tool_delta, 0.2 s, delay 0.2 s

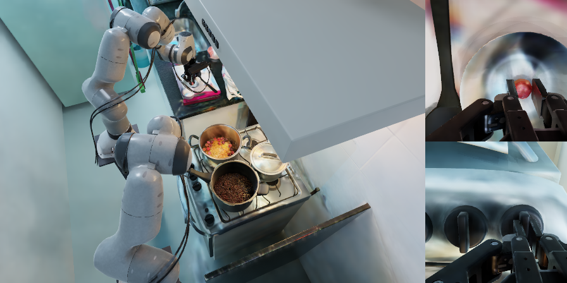R -168 1222 716, 28 95 10, -35 0 94, 9. L -148 1181 1247, 2 100 -3, -78 0 -62, 20. Camera 1223, -1 83 56, 100 1 0

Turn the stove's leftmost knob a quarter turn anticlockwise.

R499500500502500465491 L500499492501501500505
